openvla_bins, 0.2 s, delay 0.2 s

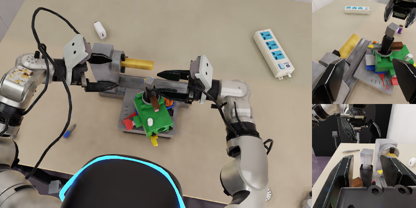R 10 -48 591, -98 -15 10, 18 -87 46, 39. L -107 -75 605, 87 -3 50, 29 84 -46, 70. Camera 710, 0 -46 -89

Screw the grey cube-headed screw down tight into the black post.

124 127 128 127 133 139 124 128 128 128 128 128 128 218
